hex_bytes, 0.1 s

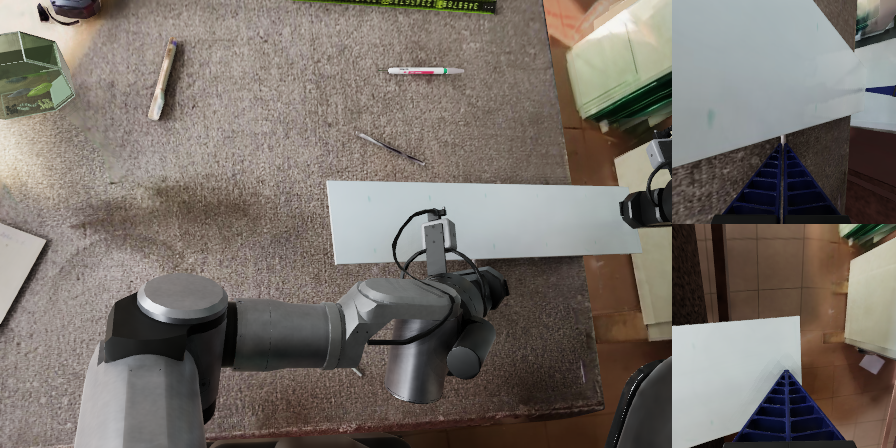R 664 840 259, 13 97 20, 99 -15 7, 0. L 368 822 145, 55 72 42, 77 -63 8, 5. Camera 841, 18 95 25, 98 -18 0

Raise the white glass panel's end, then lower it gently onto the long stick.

800800800800800800FFF7F58208167CF7F47FDFFF
